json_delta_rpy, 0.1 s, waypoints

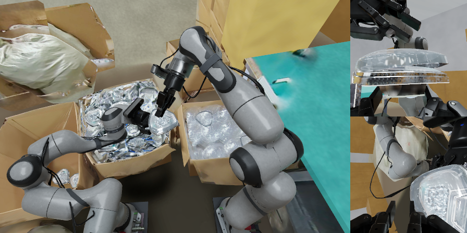R 317 52 921, -67 47 -57, 48 -31 -82, 26. L 324 45 815, -54 -77 35, -82 58 0, 68. Camera -107 -7 1551, 54 0 -84, -5 -100 -3

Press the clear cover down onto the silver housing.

{"right": {"position": {"x": 0.1, "y": 2.6, "z": -0.8}, "rotation": {"roll": -0.7, "pitch": 0.7, "yaw": -0.5}}, "left": {"position": {"x": -0.2, "y": 0.0, "z": 0.0}, "rotation": {"roll": -0.2, "pitch": -0.1, "yaw": -0.2}, "grip": 0.31}}
